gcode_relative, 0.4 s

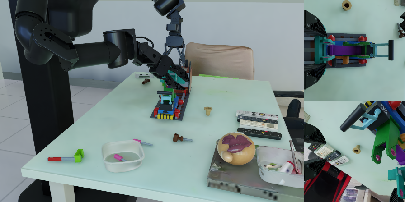R 461 -19 192, 62 45 -63, 32 59 74, 30. L 371 192 189, 1 -32 -95, -100 -5 0, 56. Camera 648 -1114 556, -26 89 -37, 96 28 0

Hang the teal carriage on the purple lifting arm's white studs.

T1 G91 G1 X0.0 Y0.0 Z0.0 A0.0 B0.0 C0.0 S31.2
T2 G91 G1 X-1.0 Y0.1 Z-6.7 A0.4 B-0.4 C-0.4 S14.8
